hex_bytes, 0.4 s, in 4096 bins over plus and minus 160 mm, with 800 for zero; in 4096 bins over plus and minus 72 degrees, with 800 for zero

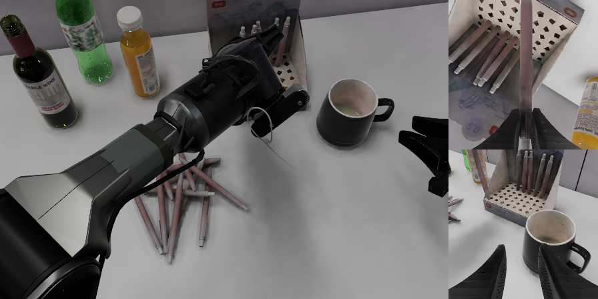R 263 527 330, -67 36 65, 70 0 71, 25. L 12 509 439, -5 71 71, -78 41 -46, 9. Camera 697, 0 87 50, 100 0 0

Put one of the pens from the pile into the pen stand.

800800800800800800C016D2720A76815698AD7FFF
